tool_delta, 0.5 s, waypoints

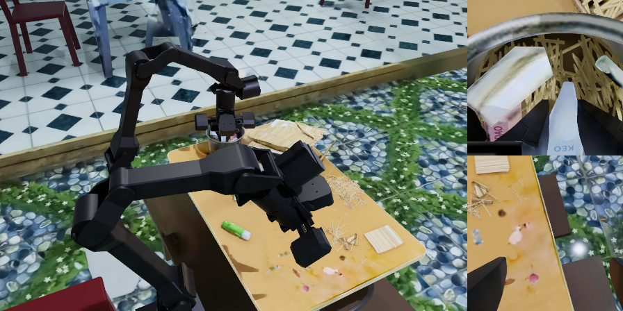R 158 614 533, 60 79 13, 21 0 -98, 60. L -29 787 1085, -5 100 6, -99 -4 -13, 14. Camera 839, 0 62 78, 100 0 0

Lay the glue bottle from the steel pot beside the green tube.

R500500500500500500500 L499499483500500500495
